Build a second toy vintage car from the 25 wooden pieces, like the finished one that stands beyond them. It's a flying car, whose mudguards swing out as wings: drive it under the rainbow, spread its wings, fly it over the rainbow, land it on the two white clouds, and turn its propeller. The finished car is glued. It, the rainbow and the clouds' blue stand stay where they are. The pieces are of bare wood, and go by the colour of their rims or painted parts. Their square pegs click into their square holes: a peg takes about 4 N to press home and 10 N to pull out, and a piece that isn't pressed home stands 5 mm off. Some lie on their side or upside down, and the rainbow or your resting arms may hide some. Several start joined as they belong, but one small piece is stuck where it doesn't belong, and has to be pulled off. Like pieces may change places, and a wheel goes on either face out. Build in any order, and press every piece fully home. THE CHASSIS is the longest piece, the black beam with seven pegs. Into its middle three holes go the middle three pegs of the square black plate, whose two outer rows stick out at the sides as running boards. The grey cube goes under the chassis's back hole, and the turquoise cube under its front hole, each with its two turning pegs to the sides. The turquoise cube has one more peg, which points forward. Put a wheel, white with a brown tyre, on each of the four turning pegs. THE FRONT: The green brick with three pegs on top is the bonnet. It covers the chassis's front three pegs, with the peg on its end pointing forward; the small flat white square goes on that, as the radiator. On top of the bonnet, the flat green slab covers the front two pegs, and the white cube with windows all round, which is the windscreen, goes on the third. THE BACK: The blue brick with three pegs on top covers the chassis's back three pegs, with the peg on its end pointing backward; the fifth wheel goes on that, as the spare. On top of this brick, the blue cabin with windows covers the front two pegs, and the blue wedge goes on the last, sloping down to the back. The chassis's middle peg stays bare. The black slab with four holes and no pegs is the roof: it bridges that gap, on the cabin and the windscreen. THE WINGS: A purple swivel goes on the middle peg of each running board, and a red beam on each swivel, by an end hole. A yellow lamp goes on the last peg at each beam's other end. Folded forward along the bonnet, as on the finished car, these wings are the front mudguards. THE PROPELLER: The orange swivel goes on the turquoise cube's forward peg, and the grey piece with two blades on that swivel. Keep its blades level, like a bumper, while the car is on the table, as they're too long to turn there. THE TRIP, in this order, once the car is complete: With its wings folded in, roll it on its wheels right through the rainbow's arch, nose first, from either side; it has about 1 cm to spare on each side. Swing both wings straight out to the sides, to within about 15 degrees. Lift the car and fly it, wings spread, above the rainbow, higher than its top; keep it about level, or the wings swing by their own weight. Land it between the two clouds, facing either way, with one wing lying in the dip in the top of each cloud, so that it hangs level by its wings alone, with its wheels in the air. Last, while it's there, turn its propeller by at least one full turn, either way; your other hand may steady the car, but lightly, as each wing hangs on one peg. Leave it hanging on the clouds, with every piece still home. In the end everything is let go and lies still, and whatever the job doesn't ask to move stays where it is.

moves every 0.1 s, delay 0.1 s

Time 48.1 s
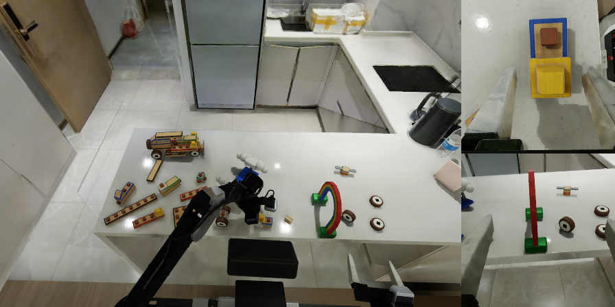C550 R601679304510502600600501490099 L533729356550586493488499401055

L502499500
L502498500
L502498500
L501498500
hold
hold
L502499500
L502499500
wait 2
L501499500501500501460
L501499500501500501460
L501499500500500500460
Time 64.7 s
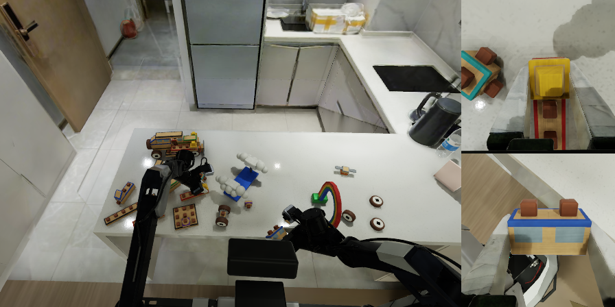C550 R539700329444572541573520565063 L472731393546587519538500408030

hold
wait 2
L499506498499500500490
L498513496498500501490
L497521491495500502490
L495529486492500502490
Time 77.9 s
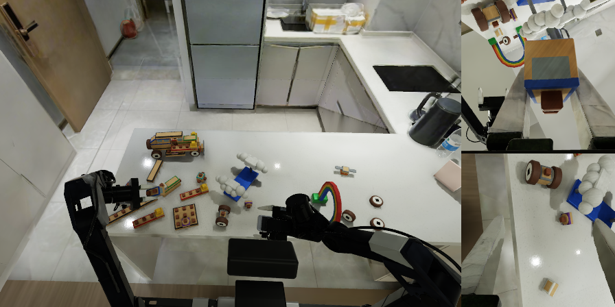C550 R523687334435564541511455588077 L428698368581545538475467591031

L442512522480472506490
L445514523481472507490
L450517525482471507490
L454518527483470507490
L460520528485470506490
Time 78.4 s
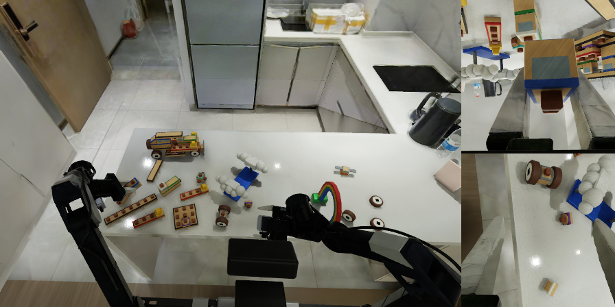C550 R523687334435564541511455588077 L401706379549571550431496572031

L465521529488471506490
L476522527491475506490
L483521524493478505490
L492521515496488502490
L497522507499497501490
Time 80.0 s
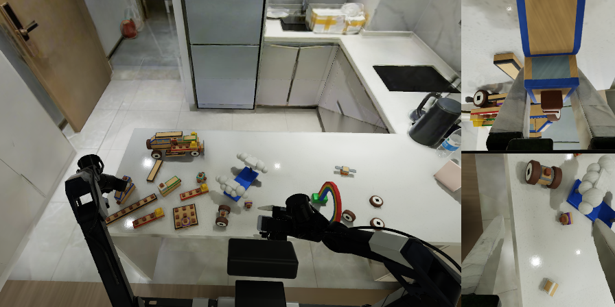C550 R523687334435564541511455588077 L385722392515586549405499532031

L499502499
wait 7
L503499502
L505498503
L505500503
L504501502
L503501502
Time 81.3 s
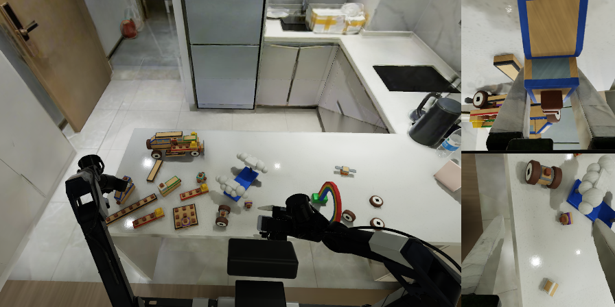C550 R523687334435564541511455588077 L386722392515586549405499531031

L502501501
hold
L502499501
L502499501
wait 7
L498499498
L495498496501499500490
L496500497
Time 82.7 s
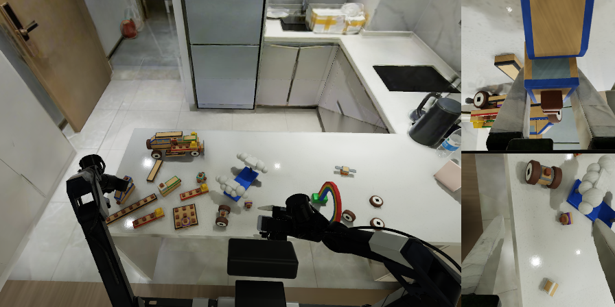C550 R523687334435564541511455588077 L386723392515586549405499532031

L497502498
L498501499
hold
hold
L498499499
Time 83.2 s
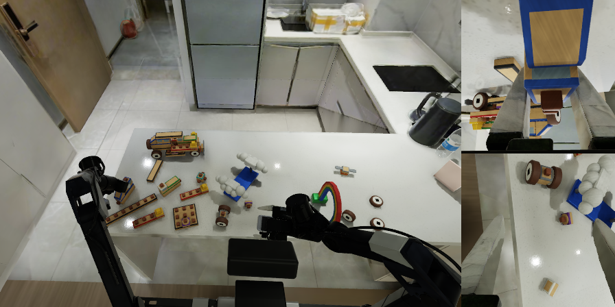C550 R523687334435564541511455588077 L386724391515586549405499531031

L499499499
hold
hold
L499498500
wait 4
L499497500
L500495500
L501497501
L501500501499499500490
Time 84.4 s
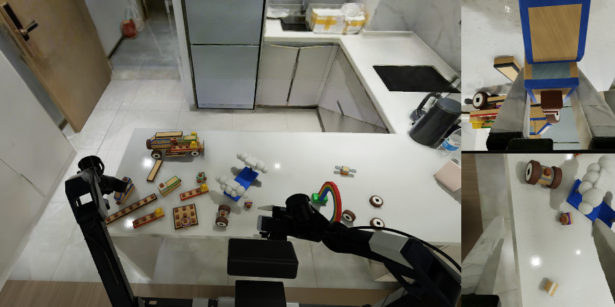C550 R523687334435564541511455588077 L385723391515586550405498531031

L501502501
L501502501
L501501500
L501502500
L501502500
L501502500
L501502500
L501502500
L501502500
L502502500
L501502500
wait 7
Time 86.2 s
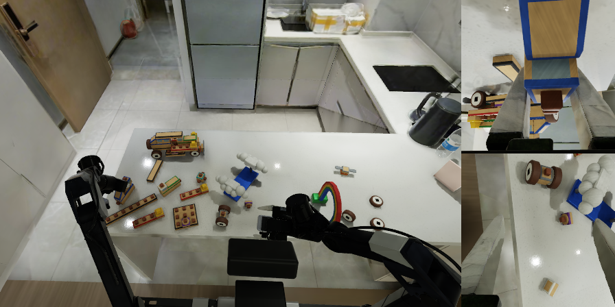C550 R523687334435564541511455588077 L385723391514586550405499530031

L499502499
L497504498501501500490
L497504499
L497504499
L497502500
L497501500
L497501500
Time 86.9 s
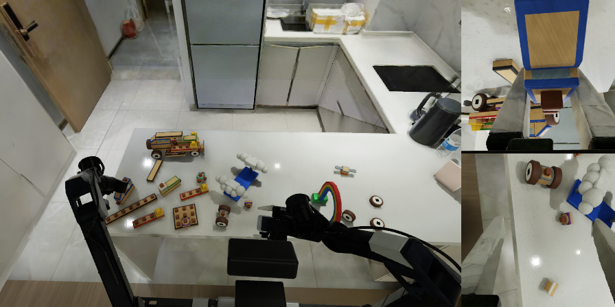C550 R523687334435564541511455588077 L385724391514586549405498531031

L497502500
L496501500
L496500501
L499499501
L502497500
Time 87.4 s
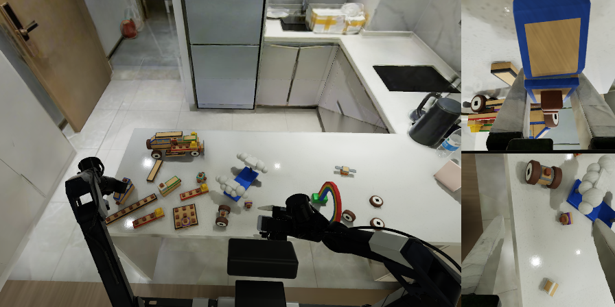C550 R523687334435564541511455588077 L384725391514586549405498531031

L502498500
hold
L500498501
L500498501
L500498501
L500498501
L500498501
L500498500
L499498500
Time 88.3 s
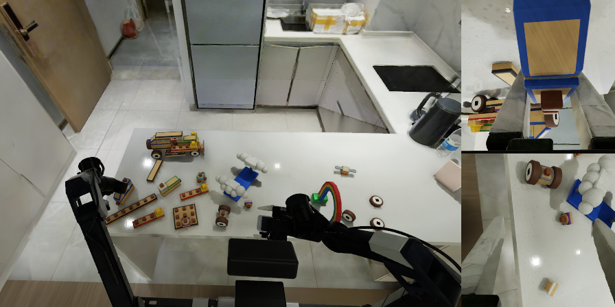C550 R523687334435564541511455588077 L385725391515586549405499531031

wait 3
L501508496498500499490
L502516493496499498490
L504525488493499497490
L506535483490499496490
L507540481488499496490
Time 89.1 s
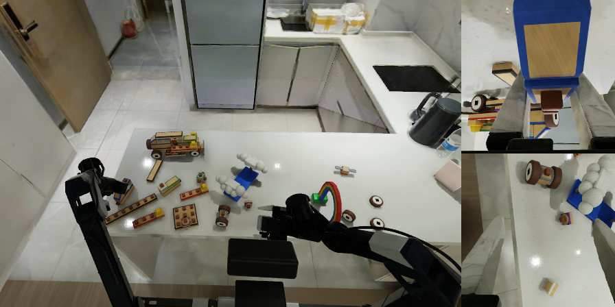C550 R523687334435564541511455588077 L385726391515586550405499530031

L508544477486499495490
L508540478487499495490
L508540479487499495490
L505526486492499497490
L502512493496500499490
L501503498499500500490
L499495502502500501490
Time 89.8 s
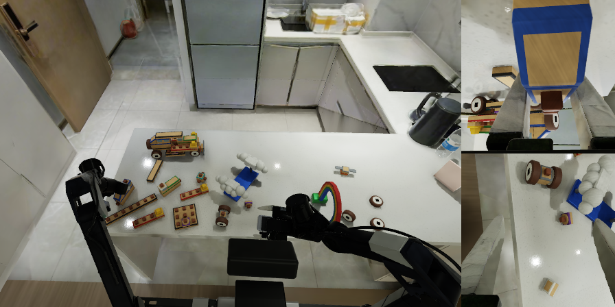C550 R523687334435564541511455588077 L385727391515586549405499530031

L499496502
hold
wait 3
R504499503498504502500 L500499500500500500520
R508498506496508503500 L500499500500500500520
R512497508495512505500 L498488493500500500516
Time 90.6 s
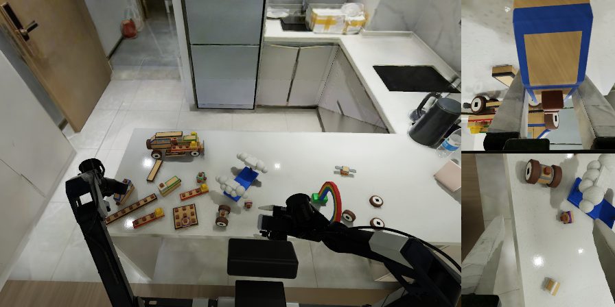C550 R523687334435564541513456589077 L385727391515586550405499530034

R513495509495514506500 L497478485
R518494513493519508500 L504467478500503505500
R521492515491523510500 L513464474500506509500
R525491518490526511500 L536465473501513517500
R527490519489528512500 L553469474501519525500
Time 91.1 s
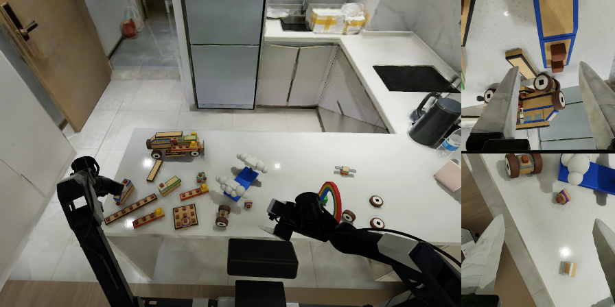C550 R532685341442562553549475583077 L387713382508586550408488537050

R526492518489526510500 L567473474501522527500
R522492515491521508500 L568477475502523527500
R515492512494516507500 L567483476501523528500
R512493509496512505500 L566487478501522528500
R506496504498506503500 L568491481501523528500
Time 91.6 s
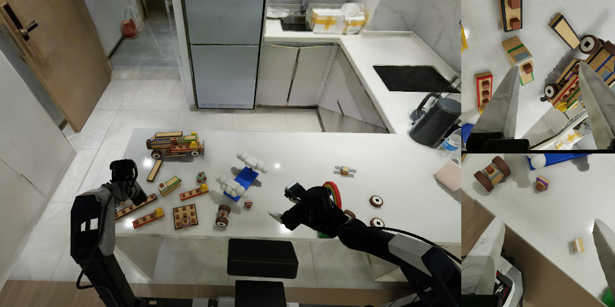C550 R543683348455564562580498560077 L415700371484581556445446563050

R502497502 L568494483501524528500
R500497501 L568499485501524528500
R501498501 L568502487501524529500
R500498501 L569508490501524529500
R500498500 L570513492501524529500
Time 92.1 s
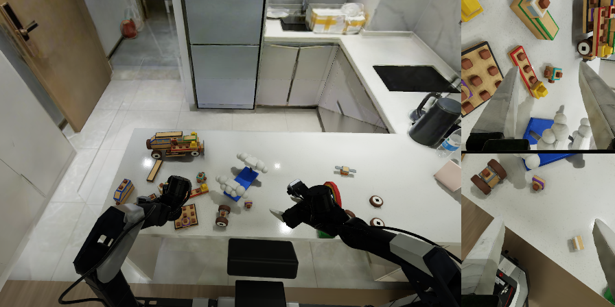C550 R544683348456564563582500557077 L443696364469566568500428570050

R500498500 L569519494500523530500
R500498500 L569522496500523530500
R500498500 L570526499500523529500
R500498500 L570528501501522528500
R500498500 L569533503502522528500
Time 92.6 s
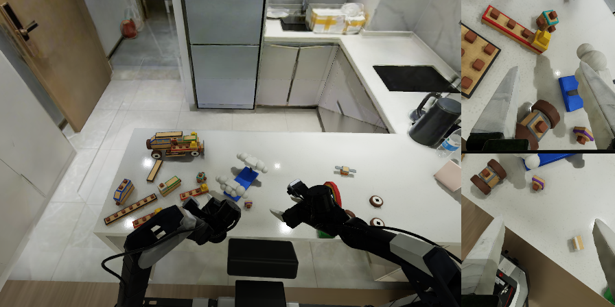C550 R544683348456564563582500557077 L479704361471544585568447551050

L567536504502521528500
L561537505502519525500
L556536506502517522500
L546533506502514518500
L540532506502512515500
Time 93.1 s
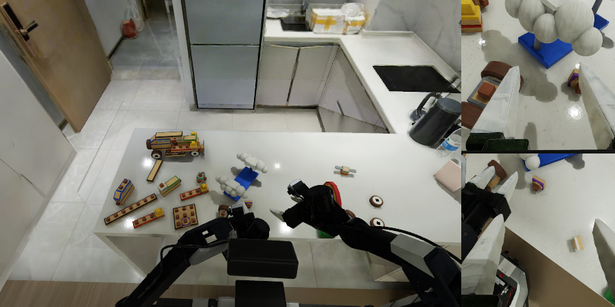C550 R544682348456564563582500557077 L508717363484530594596483521050

L530526506501508511500
L522522505501506507500
L512513503500503504500
L504506501
L501502500
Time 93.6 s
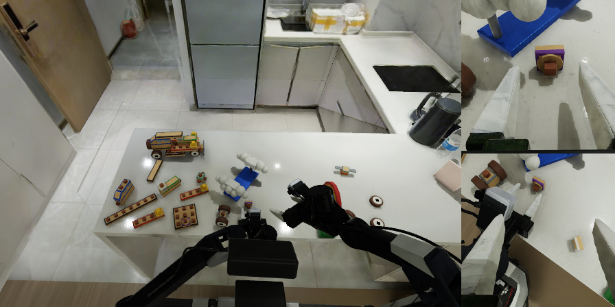C550 R544682348456564563582500557077 L521728365492525596600500508050

L501503499
L501503499
L500503499
L500503499
L500503499
L500503499
L500503499
L500503499
hold
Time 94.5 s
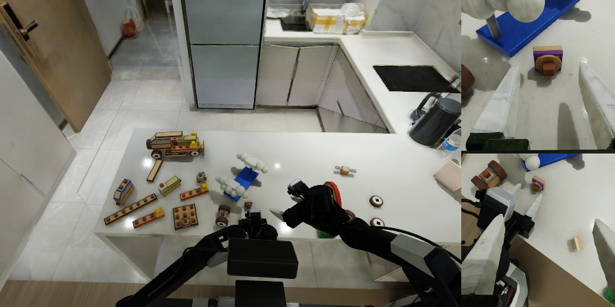C550 R544682348456564563582500557077 L521728365492525596600500508050

hold
hold
L499509508500501498488
L499517515500501496488
L496519519500500497493
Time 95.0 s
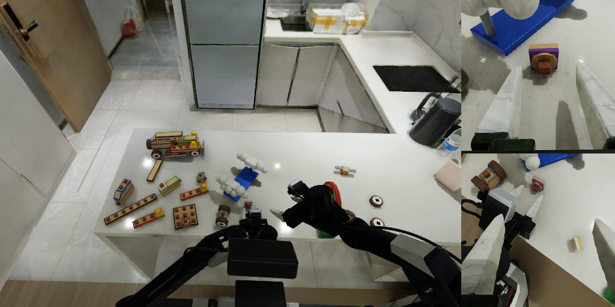C550 R544682348456564563582500557077 L522729366494526596600498507042

L495515519
L497506511
L499501505
hold
hold
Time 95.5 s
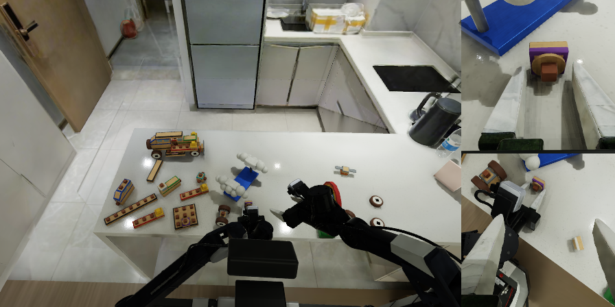C550 R544682348456564563582500557077 L521734372494526596600497507038

hold
L499500501500500500462
L500500500500500500462
L500500500500500500477
L500500500500500500489
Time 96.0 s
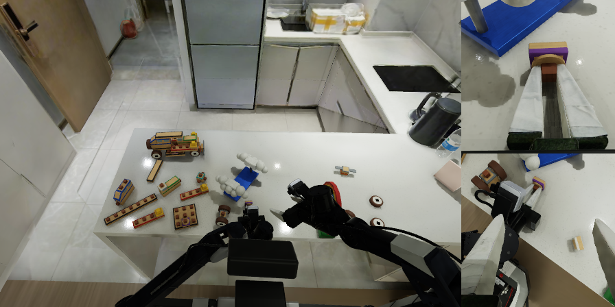C550 R544682348456564563582500557077 L521734372494526596600497507012

L499500500500500500489
L499500501500500500489
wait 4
L500495493
L501490486
L503487480
L504484478
L502490486
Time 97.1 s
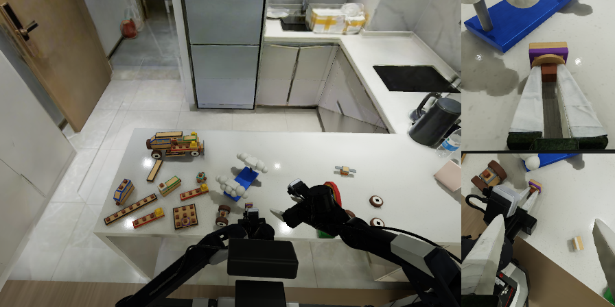C550 R544682348456564563582500557077 L521732368494526596600496507012

L501496495
L499499499
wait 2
L489491495498498498490
L479482490495498495490
L465468486490497489490
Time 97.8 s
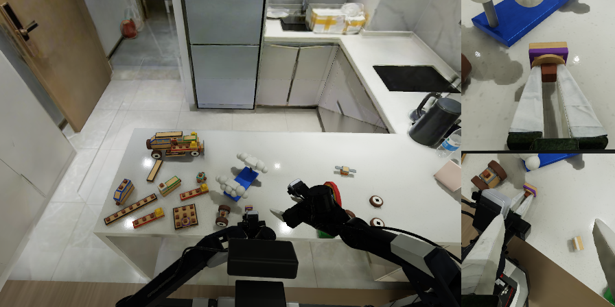C550 R544682348456564563582500557077 L520729363495528596600494507012

L453461484486495485490
L445460485483492483490
L443464486481489481490
L444470489479486480490
L445474492478483478490
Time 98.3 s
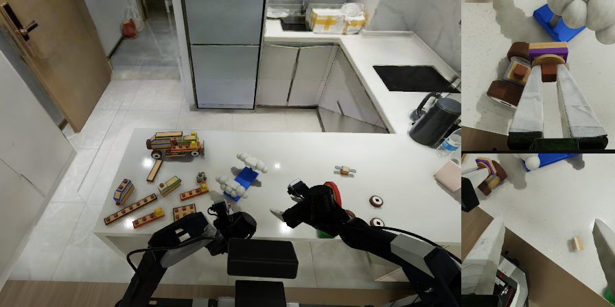C550 R544682348456564563582500557077 L499715357496553585593471523012

L450480497479480478490
L454484501481479479490
L459491504481478479490
L461495506481476480490
L464499509482475481490
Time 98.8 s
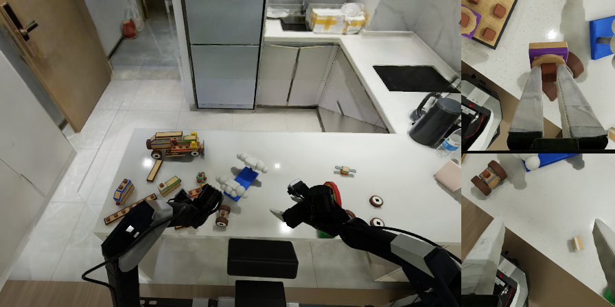C550 R544682348456564563582500557077 L474708355500585552558458570012

L466502511482475481490
L468508513482474482490
L469512514481473482490
L472515516482474483490
L473516517483474484490
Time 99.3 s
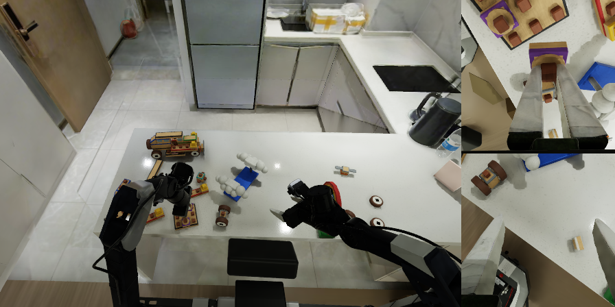C550 R544682348456564563582500557077 L461710359513596526512473595012

L479518516485477487490
L483520516487480489490
L491521511493489493490
L496523506497496498490
L499514501
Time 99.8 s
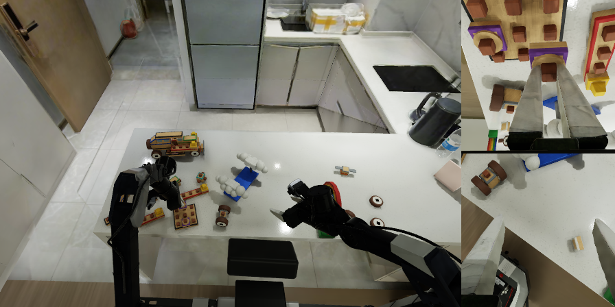C550 R544682348456564563582500557077 L452719367527596510473498596012

L501505500
hold
hold
hold
L501503501500501500490
L501506501500502500490
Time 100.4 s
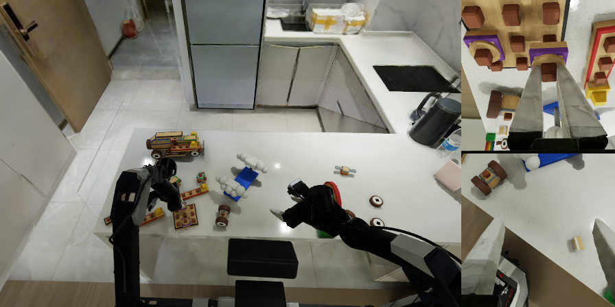C550 R544682348456564563582500557077 L452723367527596509472499596012

L501507501
L501505500
L501502499
hold
hold
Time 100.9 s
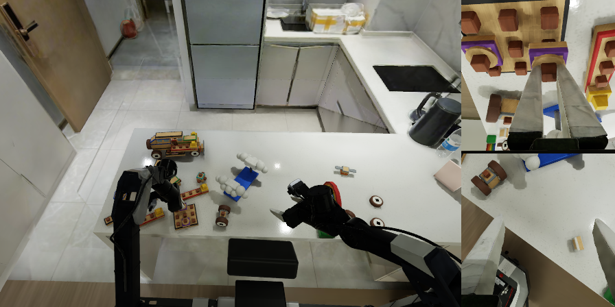C550 R544682348456564563582500557077 L452724368527596508473499596012

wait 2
L500501500
L500502500
L500503501
L500503502
L501503502
L501502502
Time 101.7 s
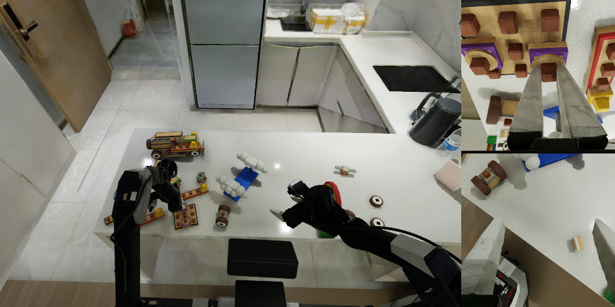C550 R544682348456564563582500557077 L452725368527596508474499596012

L501502502
L502503502
L501503502
L501502502
L500500501
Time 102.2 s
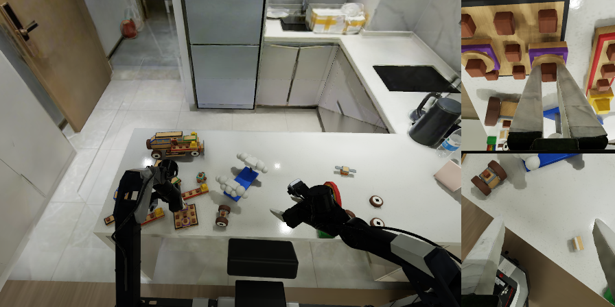C550 R544682348456564563582500557077 L452726368527596508474499597012

L499499499
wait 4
L499505498
L499510496498501501490
L498514493495501501490
L498518491494500502490
L498519490494500502490
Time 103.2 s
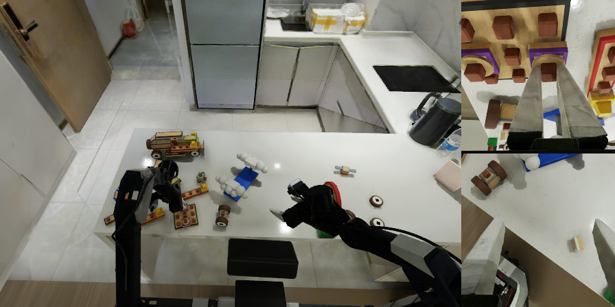C550 R544682348456564563582500557077 L452728368527596508475499597012

L497518488493500502490
L497518489493500502490
L497517489493500502490
L498511493496500501490
L499505497498500500490
L500501499500500500490
L501497502501500500490
L501497501
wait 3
L500499500500500500540
L500500500500500500540
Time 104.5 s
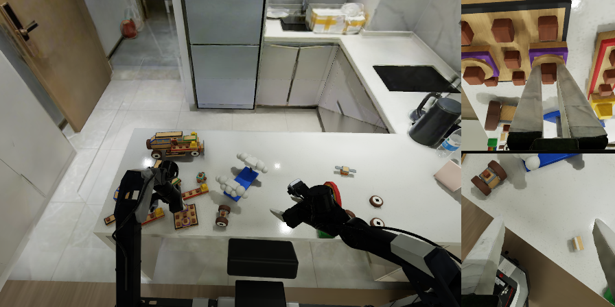C550 R544682348456564563582500557077 L452728368527596508475499597017

L500500500500500500535
L500500500500500500515
hold
hold
hold
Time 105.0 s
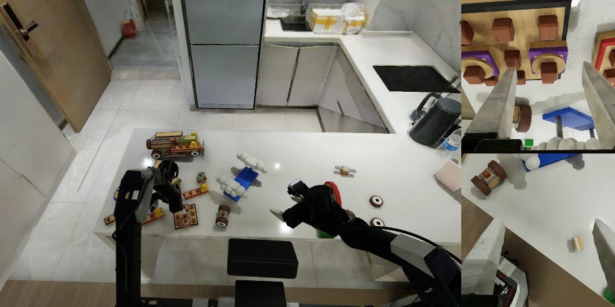C550 R544682348456564563582500557077 L452728368527596508475499597055

hold
L496485499
L492471498
L494470509506513505500
L498479519511526509500
L506492524512532511500
L510501525511533512500
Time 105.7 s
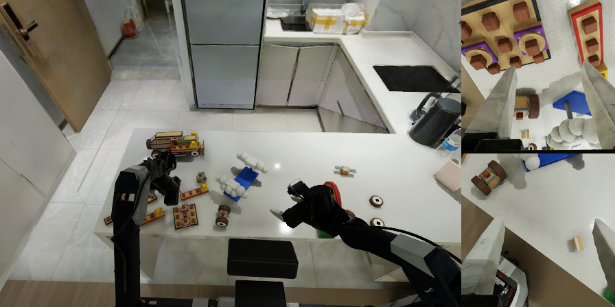C550 R544682348456564563582500557077 L450717372521597512501488599055

L512505525510533512500
L511506525511533512500
L511505525511533512500
L510504527512533512500
L511504528512534511500
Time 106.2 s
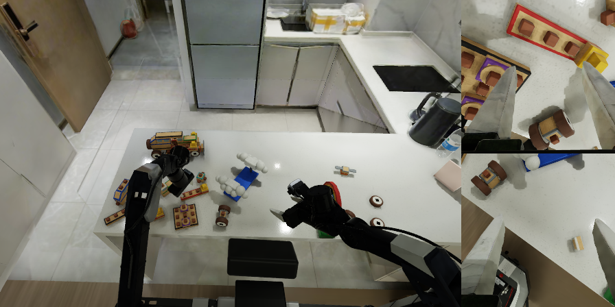C550 R544682348456564563582500557077 L455719384510597522562476575055

L511505527512534511500
L510505526512533512500
L510505526512532512500
L511505526512532511500
L510505525512532511500
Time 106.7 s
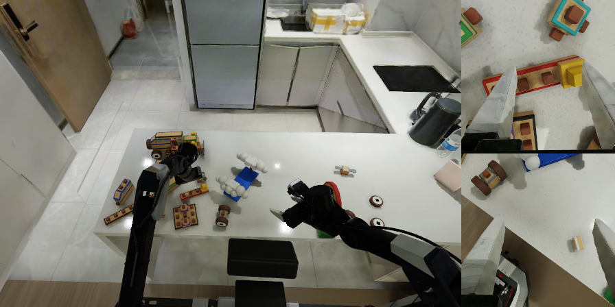C550 R544682348456564563582500557077 L461720397510592538597483516055

L509505522510528510500
L508504519508523508500
L507504514506517505500
L505503511505513504500
L502503506502507502500
